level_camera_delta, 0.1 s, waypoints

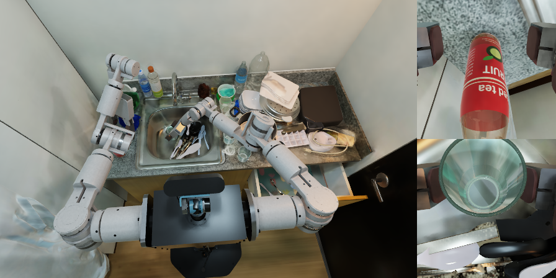R -254 1318 737, -41 88 26, 54 0 84, 67. L -489 1108 602, -17 94 -30, 87 0 -50, 102. Camera 1571, 0 89 46, 100 0 0

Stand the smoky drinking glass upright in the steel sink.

R500500500500500500534 L500500500500500500499
